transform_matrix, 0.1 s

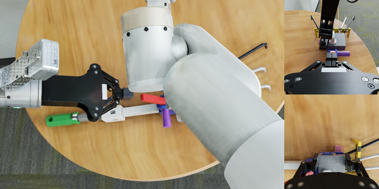R 531 -62 53, 19 4 -98, 16 -99 -1, 47. L 494 25 105, 13 -81 -57, -99 -16 0, 0. Camera 309 -208 715, 28 31 -91, 10 -95 -29
right matrix: 0.969 0.159 0.189 0.531 0.155 -0.987 0.038 -0.062 0.192 -0.007 -0.981 0.053; gripper: 0.047
left matrix: 0.092 -0.987 0.129 0.494 -0.558 -0.159 -0.815 0.025 0.825 0.003 -0.566 0.105; gripper: 0.000

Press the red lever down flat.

right matrix: 0.969 0.160 0.189 0.531 0.156 -0.987 0.039 -0.062 0.193 -0.009 -0.981 0.053; gripper: 0.002
left matrix: 0.089 -0.988 0.123 0.495 -0.555 -0.152 -0.818 0.011 0.827 0.005 -0.562 0.107
